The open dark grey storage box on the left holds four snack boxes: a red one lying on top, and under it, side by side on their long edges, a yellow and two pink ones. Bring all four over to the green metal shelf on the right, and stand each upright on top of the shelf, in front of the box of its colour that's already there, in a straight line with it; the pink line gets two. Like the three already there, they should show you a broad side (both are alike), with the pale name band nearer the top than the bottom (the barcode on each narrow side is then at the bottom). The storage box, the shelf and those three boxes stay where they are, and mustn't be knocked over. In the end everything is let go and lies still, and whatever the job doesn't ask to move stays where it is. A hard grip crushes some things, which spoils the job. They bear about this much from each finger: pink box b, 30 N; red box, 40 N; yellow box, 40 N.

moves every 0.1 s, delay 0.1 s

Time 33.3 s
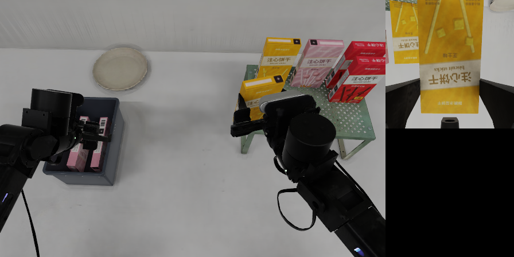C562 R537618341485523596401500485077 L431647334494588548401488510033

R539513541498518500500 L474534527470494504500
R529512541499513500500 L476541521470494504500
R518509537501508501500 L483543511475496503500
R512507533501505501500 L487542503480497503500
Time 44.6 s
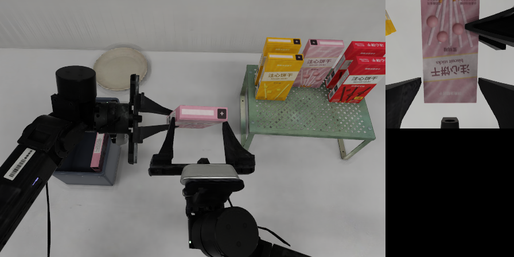C562 R501601313494483598403478490088 L493614320598520509500542409017

R499499506
R499499506
R498499507
R499498506
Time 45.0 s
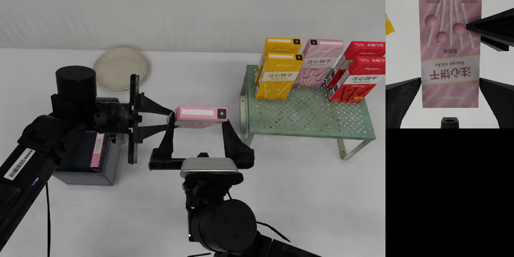C562 R501601316494483598403478490088 L493614320598520509500542409017

R499499503
hold
hold
hold
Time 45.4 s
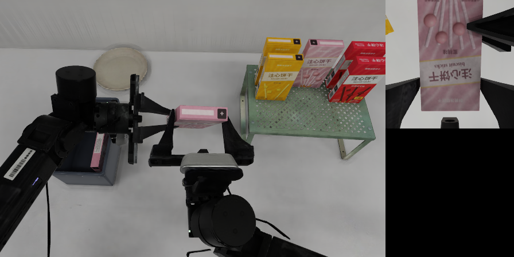C562 R500600317494483598403478490088 L493614320598520509500542409017

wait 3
R500500500500499500494
R500500500500499500494
R500500500500500500488
R500500499500500500488
R500500499500500500488
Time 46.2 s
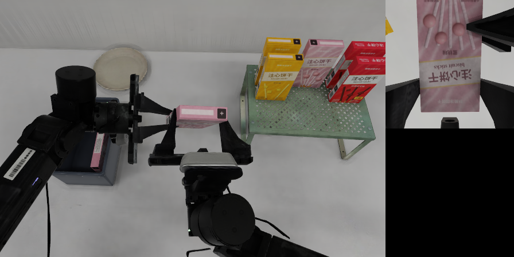C562 R500600317494483598403478490078 L492614320598519509500542409017

R500500500500500500489
R500500500500500500491
R500500499500500500494
R500500500500500500494
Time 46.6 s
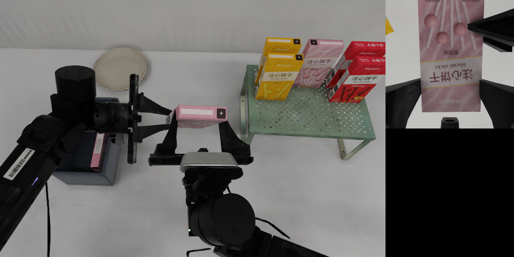C562 R500600317494483598403478490076 L492614320598519509500542409016

R500500500500500501504
hold
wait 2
L500500500500500501518
L500500500500500501518
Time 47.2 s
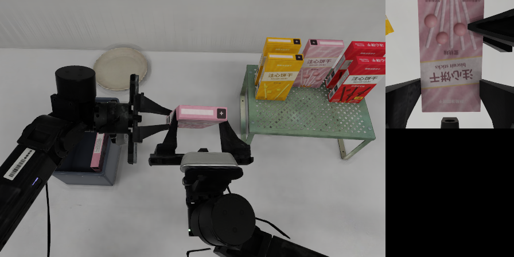C562 R501600317494483598403478491076 L493614320598520509500542409022

L500500500500500500511
hold
hold
hold
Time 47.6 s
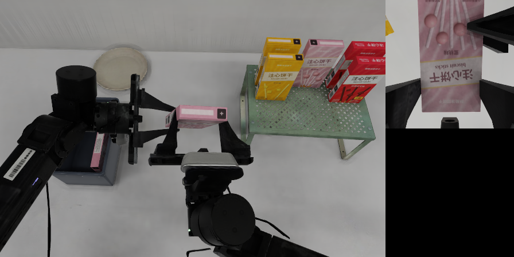C562 R501600317494483598403477490076 L493614320598520509499542409033

hold
R506501500 L489499500
R513503501 L479497499
R522504502500500499500 L473497497502502502500
R527505504 L473498496504504504500
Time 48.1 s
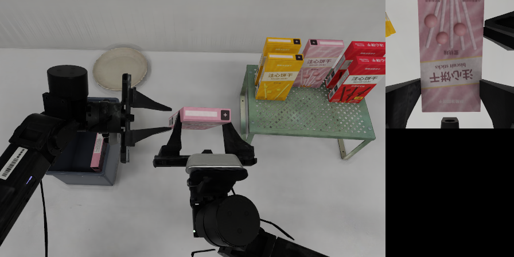C562 R505602317494483598403478490076 L486613321597521510500542409033

R532507508497500499500 L476505499505506506500
R535508511495501498500 L478511501506508508500
R540510514493501497500 L478516502509510511500
R542512517492501496500 L477518502511511513500
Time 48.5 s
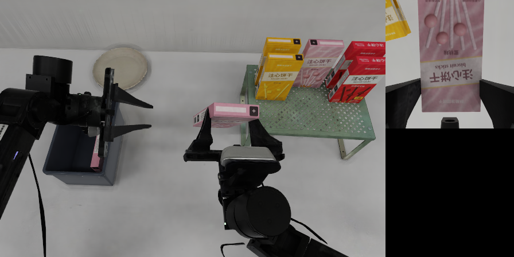C562 R517604320495487599402479492076 L478615323596529506491547412033

R544513518491501495500 L474522505521512517500
R544513518490501495500 L470525507529514520500
R543513518490502495500 L468526510533514523500
R543512518491502495500 L468527512532514524500
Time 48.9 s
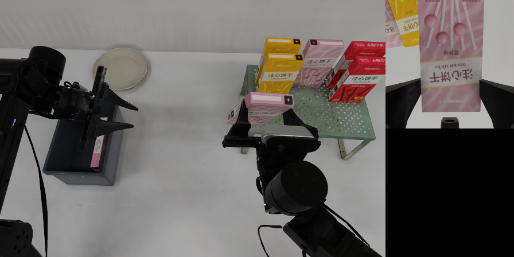C562 R536609328498501600401486498076 L466624327586551505464567435033

R544510517491501496500 L468526513527513525500
R545508517491501496500 L467526514522512526500
R544507517492501496500 L467526514517512526500
R544508518492502496500 L467526514514512525500
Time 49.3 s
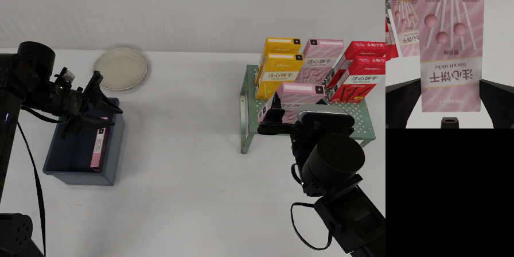C562 R554614336501513599400491502076 L455634332566574513434566463033

R541510522493501496500 L466526513511512525500
R538510526494501495500 L465525514509512525500
R531511530495501496500 L465527515506513524500
R526510533496501497500 L465530514504514524500
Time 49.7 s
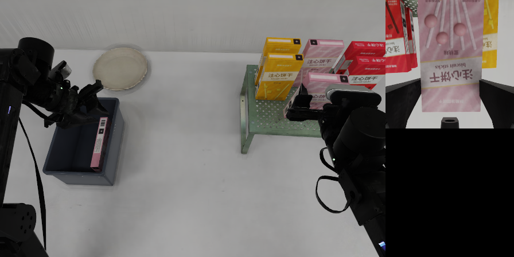C562 R569620346504523597400496505076 L442643338543589515413545481033

R519508533 L469539514501515523500
R514505531500500498500 L473545515500516521500
R508502527 L484547512496513516500
R506499523503501498500 L494543509494510511500
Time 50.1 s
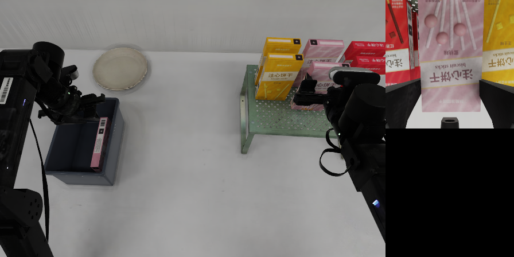C562 R574625356504527596400498505076 L433657342522597510403523495033

R505498518503501499500 L501532505494507507500
R505496515503501499500 L502524502494505504500
R504494508 L502513500496503502500
R502493504 L501505499
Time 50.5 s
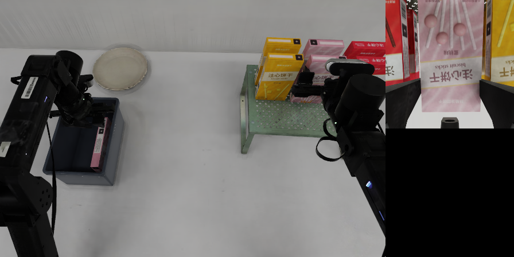C562 R575627363504527596400499505076 L432669345514599501401514501033

R502493502 L501500498
R502493501 L501500498
R502494501 L501501498
R502494501 L501501498
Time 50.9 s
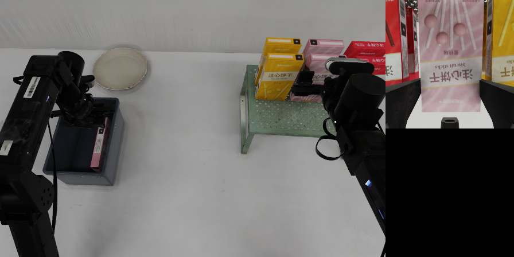C562 R575626363504526596400499505076 L432669345514599501401514502033

R502495501 L501501498
R502497500
R502499500
hold
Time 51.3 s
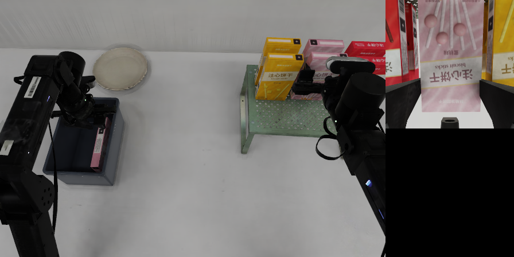C562 R576625363505525597400499505076 L433669344514599500401514502033

hold
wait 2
L500503500
L501506500
L501505501
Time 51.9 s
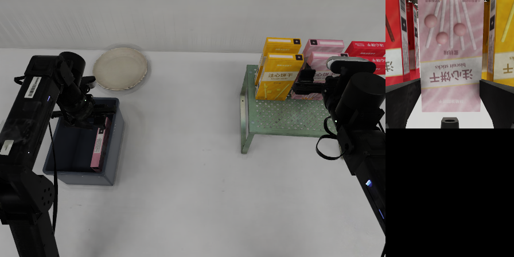C562 R576625363505525597400499506076 L433671344514599499401514502033

R501501500 L501505502
R502503500 L501506501
R502503500 L501505501
R501504500 L501504501
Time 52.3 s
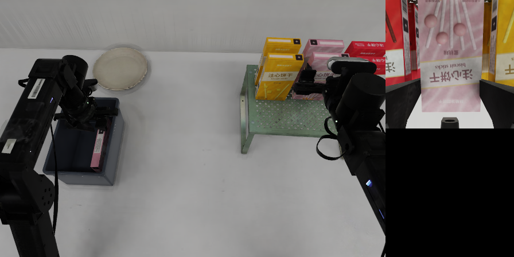C562 R577626363506525597400499506076 L433673344514599499401514502033

R500504500 L500504501
R500504500 L500503501
R499504500 L501503502
R499504501 L501505501
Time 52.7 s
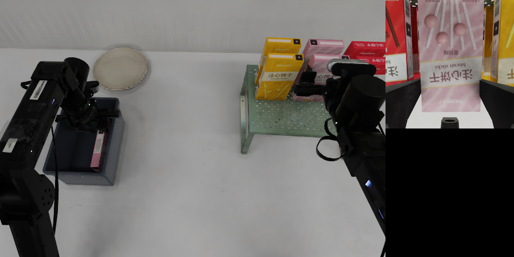C562 R577627363506525597400499507076 L433675344514599499401514503033

R498504500 L501504501
R498504500 L501503501
R498505500 L501504501
R498505500 L500503501
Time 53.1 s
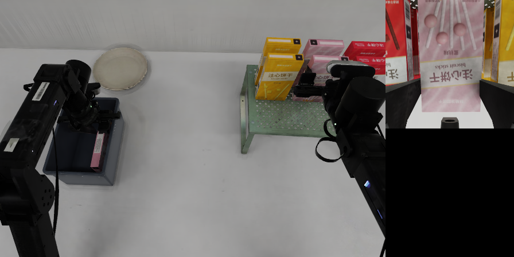C562 R577628363506524597400499506076 L434677344514599499401514503033

R498505500
R498505500
R498505500
R498505500
R499505500
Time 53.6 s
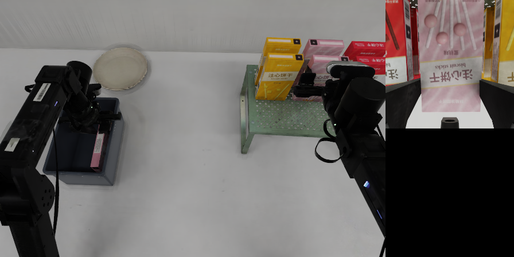C562 R577628364506523597400499506076 L434678344514599499401514503033

R499504500
R499504500
R499504500
R499504500
R499504500
R499503500
R499503500
R499503500
R500500500500500500500
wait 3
R500500500500500500514 L500500500500500500494
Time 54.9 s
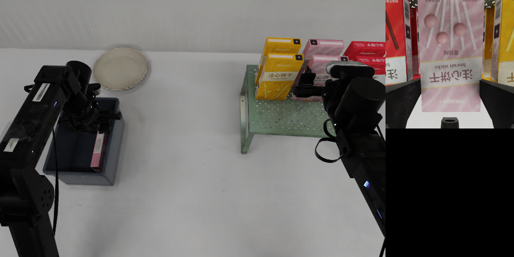C562 R577628364506523597400500506076 L434677344514599500401514503033

R500500500500500500513 L500500500500500500494
R501499500500501500508 L500500500500500500488
R502490501503501500500 L500500500500500500488
R502489501504501500500 L500500500500500500488
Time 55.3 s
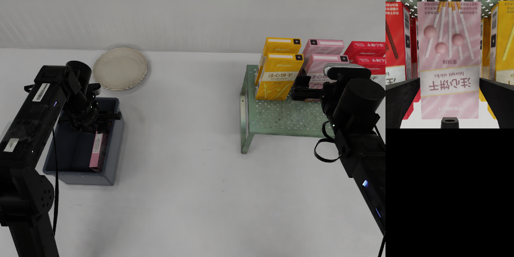C562 R577631363505527596400500505088 L434677344514599500401514503020

R501491500503501499500 L500500500500500500489
R501494500 L500500500500500500490
R501497500 L500500500500500500493
L500500500500500500494
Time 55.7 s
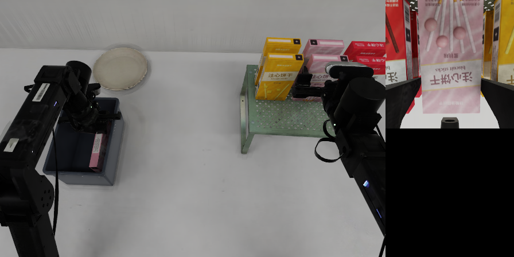C562 R577629364506524597400500506088 L434677344514599500401514502015

L500500500500500500494
L500500500500500500504
R500498492 L499489500502500500500
R499497485 L497478499503500500500
R498497476 L495462499506500500500
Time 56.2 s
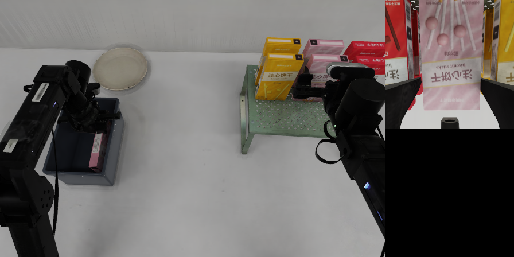C562 R577627362506523597400500506088 L433676345514599501401514502015

R497500471 L494454498507501500500
R492499464499500501500 L496444495512501500500
R488498460500499501500 L497437493515501500500
R477496461502499502500 L499431493520501500500
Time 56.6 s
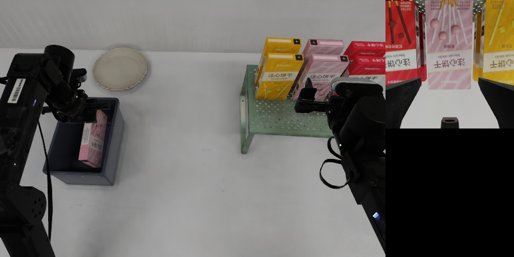C562 R575625350505522597400500506088 L431657344514598514401514503016

R469495462503499503500 L500432493521501500500
R463494465504499504500 L514442491514497493500
R463494468505500504500 L527452488506493485500
R462494470505500504500 L538473485497491478500
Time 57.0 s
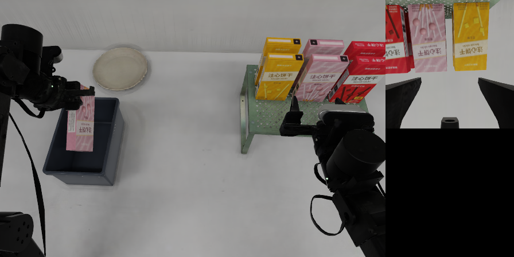C562 R559621334501515599400496502088 L435630340519591538402519503017

R462492470506500505500 L540487485493490475500
R462490469507500505500 L539493486490490474500
R462491469507500504500 L539490487489490474500
R463491469506501504500 L539489488487491473500
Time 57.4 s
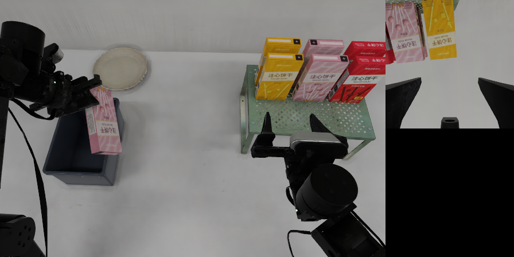C562 R542616322497506600401490498088 L448626335542585532413547487017

R463490469506501504500 L538491487485492473500
R463490469506501504500 L537491487482492474500
R463491470507500503500 L538489488481492474500
R463491470507500502500 L537489487477492474500
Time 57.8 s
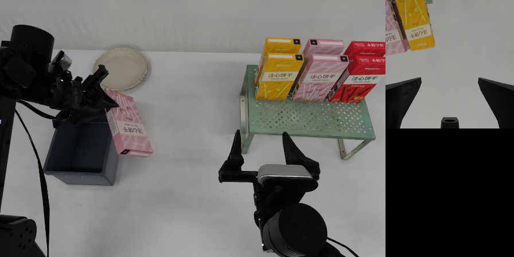C562 R526612310496497600401484495088 L461623331564574520434567465017

R463490470507500502500 L537489488474492474500
R467491472506501502500 L537489487469491475500
R471491475505501502500 L537489487466490476500
R472490480505500502500 L537489488471490476500
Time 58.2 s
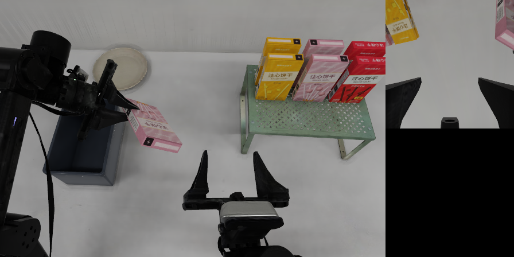C562 R513609300495489599402480493088 L472620327580559507457565438016

R471489483505499501500 L537487489478489476500
R477489503504500500500 L534483491485490477500
R483489521503500499500 L530482494488491479500
R488493528502499498500 L524485496490493483500
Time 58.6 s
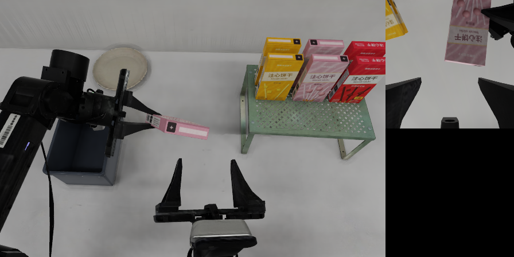C562 R503604297496483599403476492088 L484619322592538505483552416016

R490498526501498497500 L521486496492495486500
R493501521500498497500 L517487496493496489500
R493501516500498497500 L515488496494497490500
R494502509500498497500 L509491498497499493500
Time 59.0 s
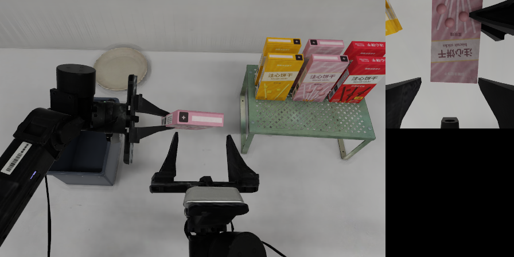C562 R502601307497482598403476492088 L492616320597524509498542409016

R495503503500498497500 L505493500500500497500
R496504501500498497500 L502495500
R496504501500498497500 L501496499
R496504501 L501496499
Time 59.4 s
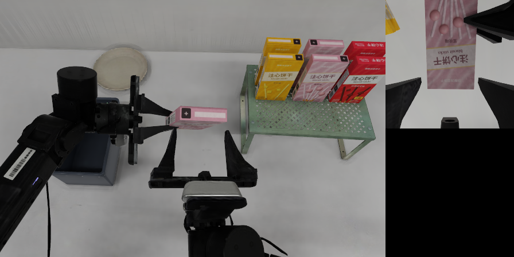C562 R501601308496481598403477492088 L492615320597522510500541409017

R496504501 L501496499
R497503500 L501497499
R499502500 L501498500
L501498500
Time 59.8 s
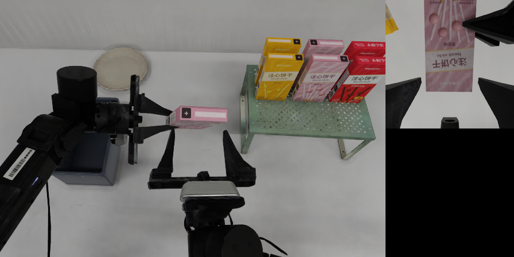C562 R501602308494482598403479490088 L493615320597522510500541409017

hold
hold
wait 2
R500499503499501501500
R500499506499501502500
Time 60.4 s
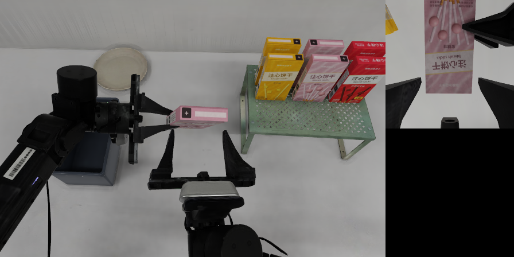C562 R501602308494482598403479490088 L493614320597521509500542409017

R500499506
R499500506
R498499507
R499499506
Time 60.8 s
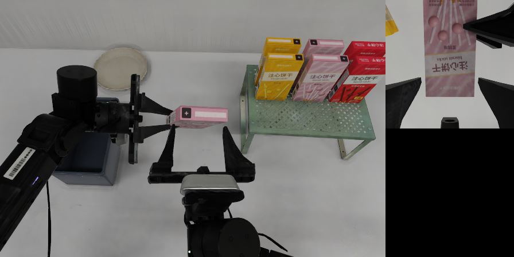C562 R501602311495482598403477491088 L493614320597521509500542409017

R499499506
R499498506
R498499505
R498499506
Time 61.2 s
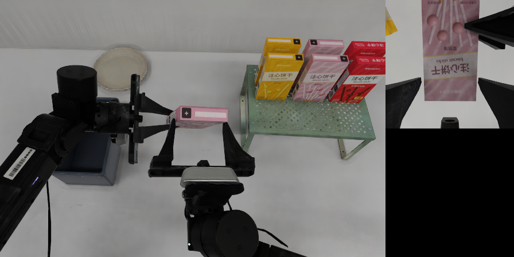C562 R501601313495482598403477491088 L493614320597521509500542409017

R498499507
R499499506
R499499506
R499498507
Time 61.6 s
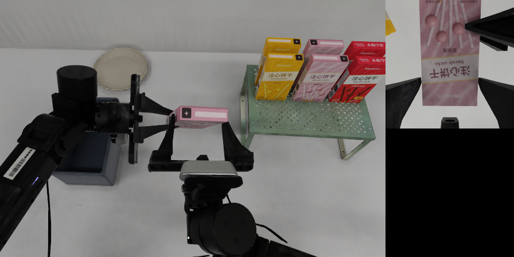C562 R501601315495483598403477491088 L493614320597521509500542409017

R499499506
R498500503
hold
hold
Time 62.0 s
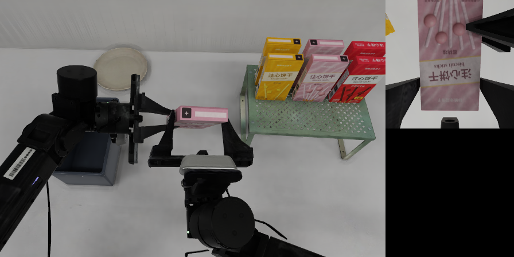C562 R500601316495483598403477491088 L493614320597521509500542409017

hold
hold
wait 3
R500500500500500501494
R501499500500500501494
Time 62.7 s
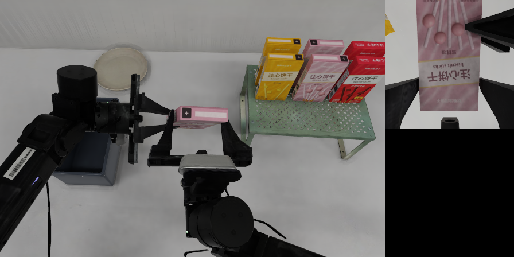C562 R500601316495483598403477491087 L493614320597521509500542409017

R501500500500500501488
R500500500500500500488
R500499500500500500488
R500499499500500500489
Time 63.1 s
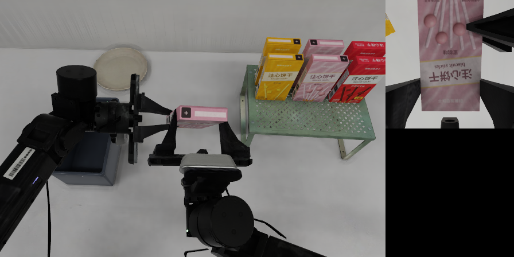C562 R501601317496483598403477492077 L493614321597521509500542409016

R499500499500500500490
R499500499500500500494
R499499499500500500494
R500499500500500500494
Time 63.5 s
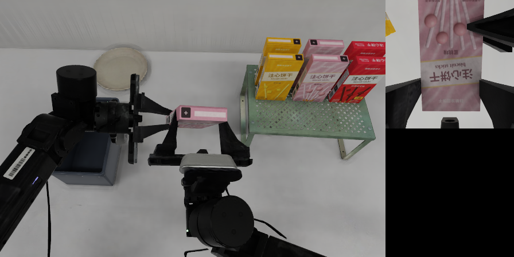C562 R501601317496483598403477492076 L493614320597521509500542409016

R499500500500499500504
hold
hold
L500500500500499500534
L500500500500499500534
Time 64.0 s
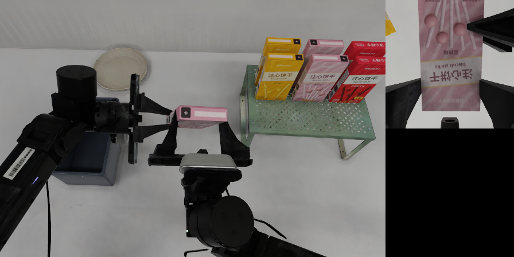C562 R501601317496483598403477492076 L493614320597521509500542409027

L499501500500500500523
R502500500 L498503501499499500505
R502500500 L498503501
R502500500
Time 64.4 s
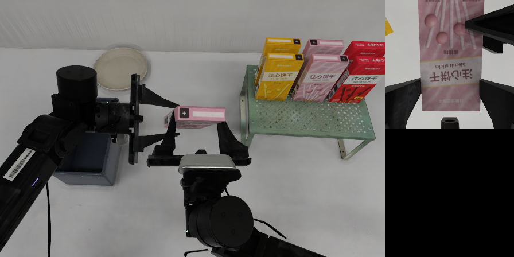C562 R500601317494483598403477490076 L493614320597521509500543410049

R503500500
R513503501 L495499500
R522505502 L490498499
R535508505499501500500 L484497497
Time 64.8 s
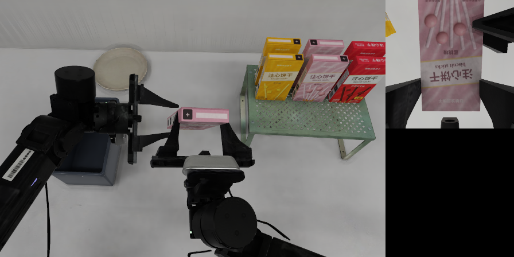C562 R504602317496483598403477492076 L491614321597521511501542409049

R541510507497500498500 L481496496
R551513511492501496500 L478494495
R556516514489501494500 L477493494
R560520515487501493500 L479494494
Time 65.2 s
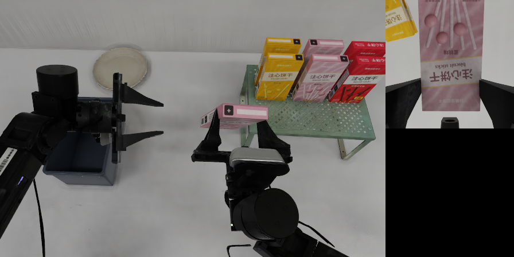C562 R525605321498490600402480497076 L482612320597521511502542409049

R560521516485500492500 L481495494
R560521516485500492500 L485497495
R560519515485500493500 L489498496
R559518518486500494500 L492498496
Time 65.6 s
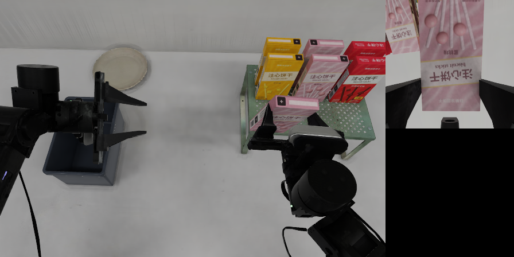C562 R551613327502509600400491503076 L476611320597521511501542409049

R557518521488500494500 L494497497
R547519532490499494500 L497498497
R537519540493499495500 L499499498
R522514541497498497500 L500499498
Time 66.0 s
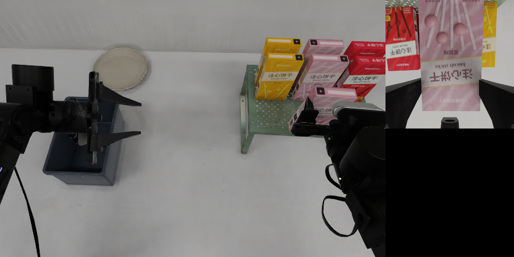C562 R571622339505525597400497506076 L474611319597521511501542409049

R513508539500499498500 L500498498
R505501531503499499500 L501498498
R503499523503499499500 L501498498
R502495513503500499500
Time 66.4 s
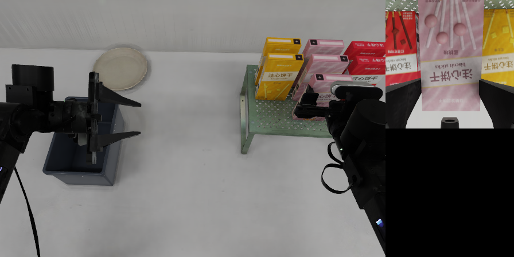C562 R574627349505527596400499505076 L474610319597521510501542409049

R501493506503500499500
R501493503
R501493502
R501494502
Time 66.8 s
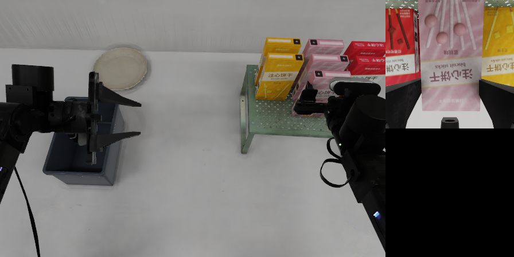C562 R575627351504527596400499505076 L474610319597520510500542409049

R501494502
R501496502
R500498501
hold
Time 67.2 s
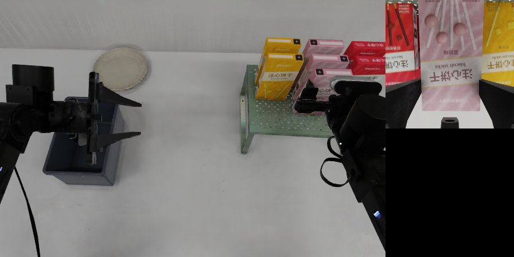C562 R575626352504525597400499505076 L475610319597520510500542409049

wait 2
R502501499
R504502499500501500500
R504504498
R502505498
